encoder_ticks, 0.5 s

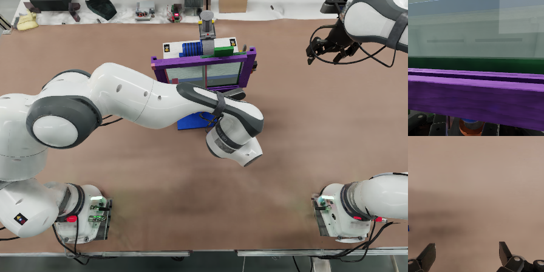R joints 6 -17 9 -129 3 113 15, 444 -388 331, 0 0 -100, 2 -100 0, 84. L joints -41 46 -45 -99 100 71 -133, 423 0 233, 92 33 -23, 34 -94 -2, 40. Camera -51 23 935, 35 0 -94, 0 -100 -1
2121,1851,2154,577,2083,3332,2215,84,1587,2566,1540,923,3186,2853,531,40

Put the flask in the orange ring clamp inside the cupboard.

2121,1851,2154,577,2083,3332,2215,84,1578,2580,1546,933,3186,2851,518,0
